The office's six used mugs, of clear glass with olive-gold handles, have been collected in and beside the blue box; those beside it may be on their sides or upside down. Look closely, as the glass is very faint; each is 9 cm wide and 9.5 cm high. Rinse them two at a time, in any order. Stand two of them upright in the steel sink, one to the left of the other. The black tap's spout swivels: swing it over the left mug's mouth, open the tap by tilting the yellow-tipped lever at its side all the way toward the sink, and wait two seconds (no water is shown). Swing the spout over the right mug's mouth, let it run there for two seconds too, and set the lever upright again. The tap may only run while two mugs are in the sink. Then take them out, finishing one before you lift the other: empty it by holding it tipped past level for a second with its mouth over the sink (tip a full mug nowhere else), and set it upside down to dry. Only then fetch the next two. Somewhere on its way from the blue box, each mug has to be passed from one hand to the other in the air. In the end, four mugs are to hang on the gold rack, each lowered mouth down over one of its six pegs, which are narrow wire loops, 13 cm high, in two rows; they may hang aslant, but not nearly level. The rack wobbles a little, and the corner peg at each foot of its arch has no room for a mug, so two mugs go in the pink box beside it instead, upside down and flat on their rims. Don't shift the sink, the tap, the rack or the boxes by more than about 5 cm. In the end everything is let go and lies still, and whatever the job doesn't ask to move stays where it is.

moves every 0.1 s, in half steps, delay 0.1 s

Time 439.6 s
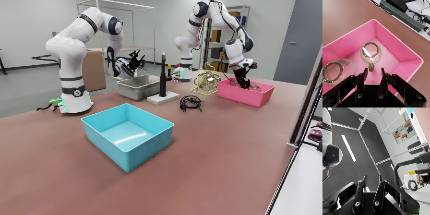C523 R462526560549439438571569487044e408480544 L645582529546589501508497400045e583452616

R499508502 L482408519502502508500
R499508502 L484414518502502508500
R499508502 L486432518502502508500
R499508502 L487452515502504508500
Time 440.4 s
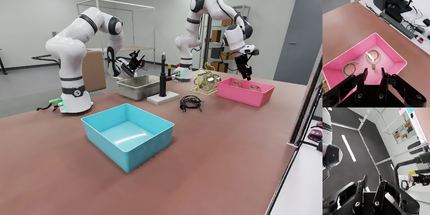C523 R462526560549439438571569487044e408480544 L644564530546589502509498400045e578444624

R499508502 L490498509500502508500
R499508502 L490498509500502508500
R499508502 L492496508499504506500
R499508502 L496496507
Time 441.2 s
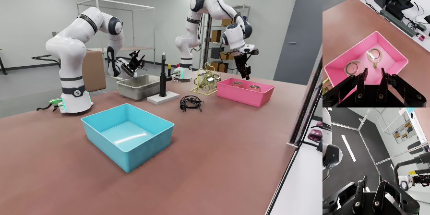C523 R462526560549439438571569487044e408480544 L643564532543590502507498400045e579443626

R499508502 L501504498
R499508502
R499508502
R499508502
R499508502
R499508502
R499508502
R499508502
R499508502
R499508502
R499508502
R499508502
R499508502
R500500500
R501490498
R504464493
R509438486
R514414480
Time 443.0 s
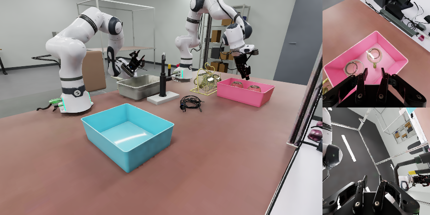C523 R462525560549439437571569487044e408479543 L643564532543590501507498400045e579443626

R518392473
R518396471
R518408473495498503500
R516434480493496506500
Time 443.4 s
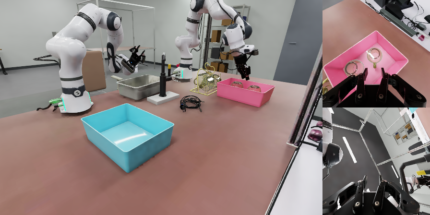C523 R463516558546440435572569487044e407473541 L643564532543590501507498400045e579443626

R515456486493494506500
R514470491493492506500
R515474494493494506500
R515474494493494506500
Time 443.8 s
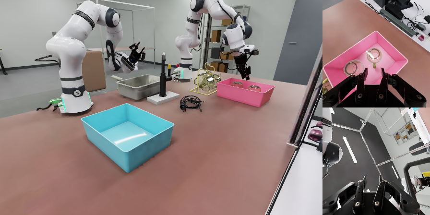C523 R463512557546440435571569487044e406469538 L643564532543590501507498400045e579443626

R516474496495494505500
R513476493495496503500
R508480492
R503490495
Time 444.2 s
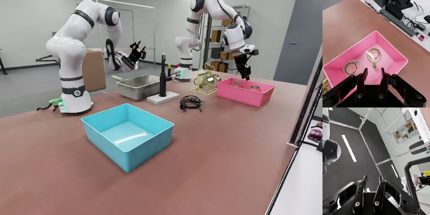C523 R465510557548439437571569487044e406468537 L643564531543590501507498400045e579443626

hold
R499504502
R499506502
R500504502
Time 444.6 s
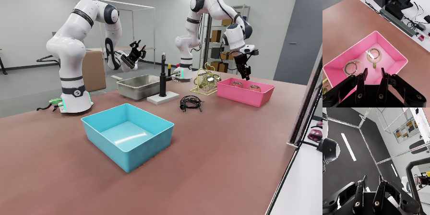C523 R465509556549439438570570487044e405466536 L643564531543590501507498400045e579443626

R500504502
R500504502
R500504502
R500504502
R500504502
R500504502
R500504502
R500504502
R500504502
R500502502
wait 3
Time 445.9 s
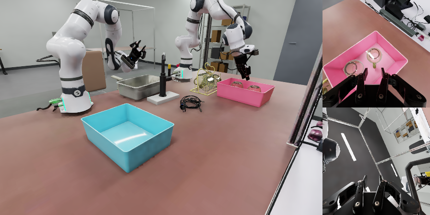C523 R465509556549439438570570487044e406466536 L643564531543590501507498400045e579443626

hold
hold
hold
hold
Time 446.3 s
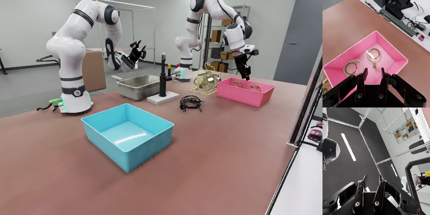C523 R465509556549439438570570487044e406466536 L643564532543590501507498400045e579443626

hold
hold
hold
hold
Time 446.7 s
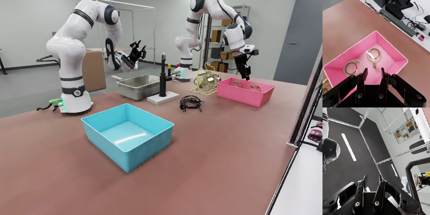C523 R465509556549439438570570486044e406466536 L643564532543590501507498400045e579443626

hold
hold
hold
hold
